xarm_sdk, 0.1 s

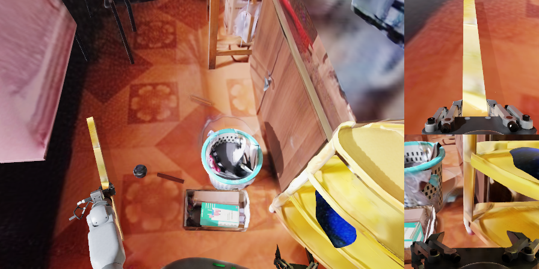R 307 -210 242, 82 13 -56, 15 -99 -1, 97. L 417 623 20, 60 44 -67, 59 -80 0, 33. Camera 108 66 1246, 49 12 -86, 24 -97 0
right.set_servo_cartesian([306.7, -209.7, 241.6, -179.3, -56.0, 8.0])
right.set_gripper_position(850)
left.set_servo_cartesian([417.5, 623.5, 19.7, 179.6, -48.1, 36.8])
left.set_gripper_position(294)

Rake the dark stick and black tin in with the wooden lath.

left.set_servo_cartesian([417.0, 622.8, 18.6, 179.9, -48.1, 36.4])
left.set_gripper_position(530)
